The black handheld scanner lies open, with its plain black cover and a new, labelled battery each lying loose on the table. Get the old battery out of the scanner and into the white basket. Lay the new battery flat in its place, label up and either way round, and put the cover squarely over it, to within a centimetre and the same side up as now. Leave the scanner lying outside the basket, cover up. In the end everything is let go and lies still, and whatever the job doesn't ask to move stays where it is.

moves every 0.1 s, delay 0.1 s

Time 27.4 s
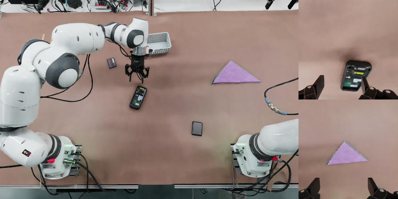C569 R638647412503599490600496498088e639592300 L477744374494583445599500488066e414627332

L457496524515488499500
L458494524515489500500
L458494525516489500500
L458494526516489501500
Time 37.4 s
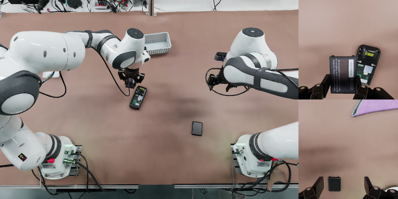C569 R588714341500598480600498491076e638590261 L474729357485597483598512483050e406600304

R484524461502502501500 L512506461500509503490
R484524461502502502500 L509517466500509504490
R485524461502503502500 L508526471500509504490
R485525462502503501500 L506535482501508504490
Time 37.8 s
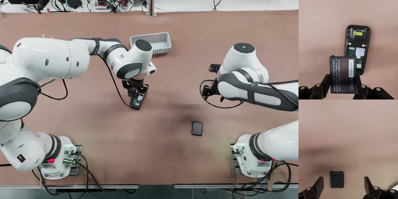C569 R583721331500598479599498490076e638590260 L477731346481597482596514474050e408599301

R485525462502503501500 L506543491501507503490
R485526463502503501500 L507543499501504502490
R484527463502503501500 L507540504
R484529464 L508528506
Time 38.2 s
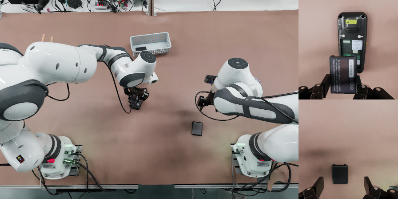C569 R578728320499598479599499489076e638591259 L477740340477596482593517467050e411602302

R484531466500502501500 L509517508
R488524475 L509509509503500499490
R490524479 L510506510503500499490
R490522482 L509506509503500499490
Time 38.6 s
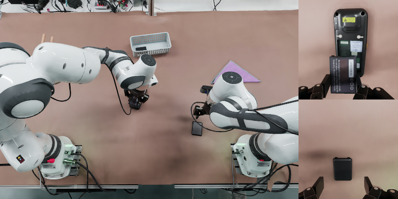C569 R573736311498598480599499488076e636590262 L477744340476595482593517467050e413604304

R490522483 L508506507
R492519484500503500500 L506506504
R494518487 L504505502
R496516490 L502503500
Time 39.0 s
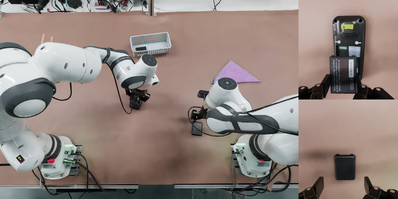C569 R571741307498598479599499487076e632589267 L479745342477596484593517467050e414604305

R497514493
R498513493
R498512494
R497512493 L499498500
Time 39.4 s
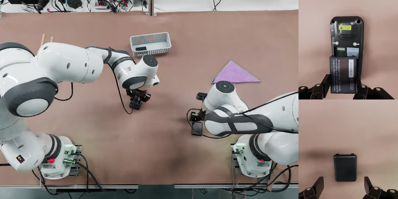C569 R570745306498598479599499487076e629589271 L479746342477596484593517467050e415605306

R497511493 L499498500
R497508494 L499498500
R498506495 L499498500
R498503496 L499498500
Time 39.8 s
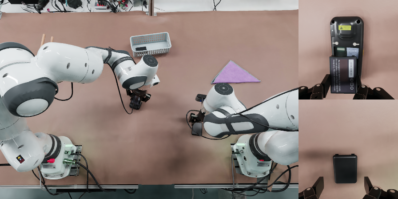C569 R570747305498598479599499487076e627589274 L479746342477596484593517467050e415605306

R497502497 L499498500
R497501497 L499498500
R497501497 L498498500
R498501497 L498498500
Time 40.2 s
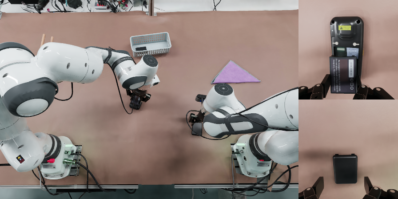C569 R570747305498598479599499486076e627589275 L479746342477596484593517467050e415605306

R499501498 L498499500
L499499500
L499499499
R502500500 L499499499
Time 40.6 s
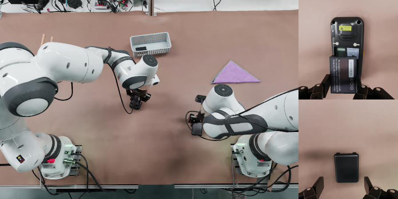C569 R569747304497598480599500485076e627589274 L479746342477596484593517467050e415605306

L499499499
L498499499
L498499499
L498500499
L498500499
L498500499
L498500499
L498500499
L495502500500502500490
L492504502500504500490
L492507502500506500490
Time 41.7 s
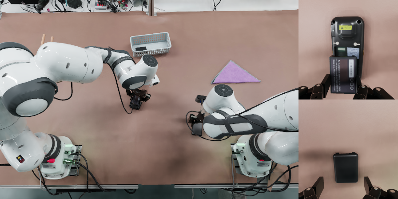C569 R570748304498598479599499485076e627589275 L479746342476596484593517467050e414605306

L494509502499507499490
L498511502499506499490
L501513502499504498490
L503513502499503498490
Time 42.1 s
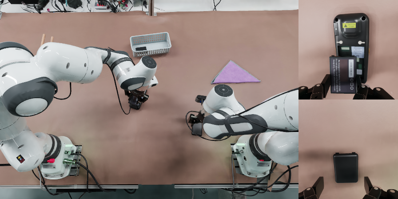C569 R570748304498598479599499485076e627589275 L476747342474595485591519464050e414605306

L504514503499503498490
L505513503499503498490
L506512503499503498490
L506511503499502498490
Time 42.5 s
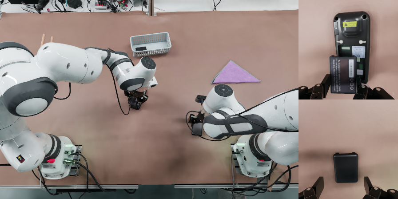C569 R570748304498598479599499485076e627589275 L475748342474596485591519463050e414605306

L506511504499502498490
L506511504499502498490
L505510503
L506507502
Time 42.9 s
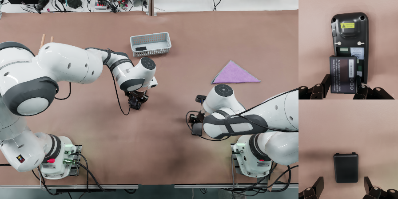C569 R570747304497598480599500485076e627589274 L476749342475596485591517462050e415605306

L508503502
L510501502
L511501502
L511500502
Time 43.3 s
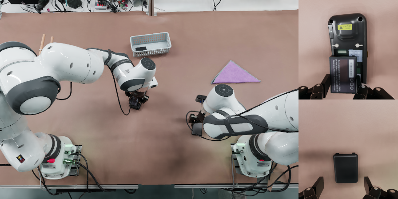C569 R570747304497598480599500485076e627589274 L477751342476596485591517461050e415606307

L511500501
L510500502
L509499503
L509499504
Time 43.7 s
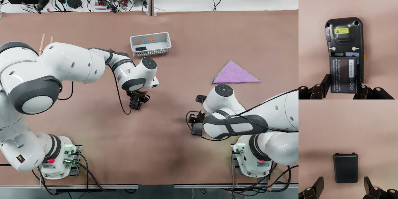C569 R570747304497598480599500485076e627589274 L479751343477596485591516461050e416607308

L508499505
L508499506
L507499506
L505498505
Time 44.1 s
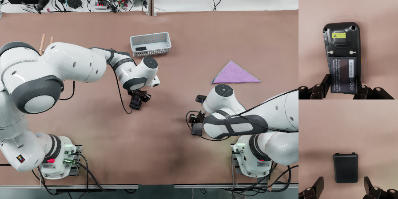C569 R570747304497598480599500485076e627589274 L480751344477596485591515461050e417608309

L504498504
L503499503
L502498502
L502498502500500502517
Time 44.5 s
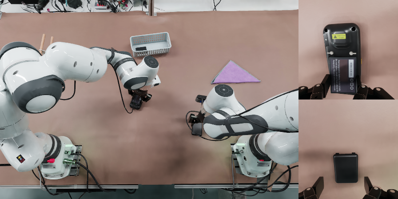C569 R570747304497598480599500485076e627589274 L481751345477596485591516461050e417609309

L502498502500500501517
L502499502500500501517
L501499501500500501511
hold
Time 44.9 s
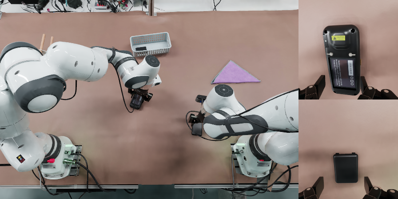C569 R570747304497598480599500485076e627589274 L482751346476596484591516461067e418609309

hold
hold
hold
hold
